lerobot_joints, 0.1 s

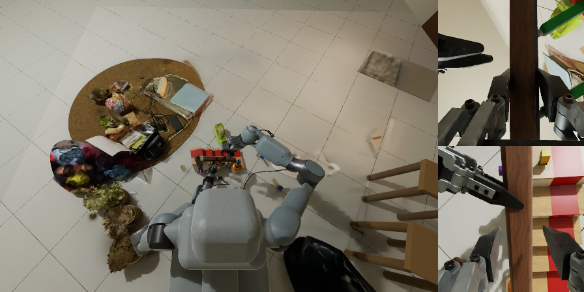R joints 2 51 -45 91 18 -31 -67, 444 -12 347, -11 49 -86, 98 21 0, 45. L joints 73 -58 18 -115 106 31 26, 429 29 319, 93 -25 -25, -10 50 -86, 27. Camera 27 25 1453, 41 -1 -91, 0 -100 2
{"right_j1.pos": 2.3, "right_j2.pos": 50.9, "right_j3.pos": -44.7, "right_j4.pos": 91.1, "right_j5.pos": 18.5, "right_j6.pos": -30.8, "right_j7.pos": -67.5, "right_grip.pos": 44, "left_j1.pos": 72.9, "left_j2.pos": -58.4, "left_j3.pos": 18.2, "left_j4.pos": -115.0, "left_j5.pos": 106.3, "left_j6.pos": 30.5, "left_j7.pos": 25.8, "left_grip.pos": 26}

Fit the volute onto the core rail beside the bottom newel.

{"right_j1.pos": 2.8, "right_j2.pos": 50.9, "right_j3.pos": -45.4, "right_j4.pos": 91.4, "right_j5.pos": 19.3, "right_j6.pos": -30.9, "right_j7.pos": -67.0, "right_grip.pos": 45, "left_j1.pos": 72.9, "left_j2.pos": -58.4, "left_j3.pos": 18.2, "left_j4.pos": -115.0, "left_j5.pos": 106.3, "left_j6.pos": 30.5, "left_j7.pos": 25.8, "left_grip.pos": 0}
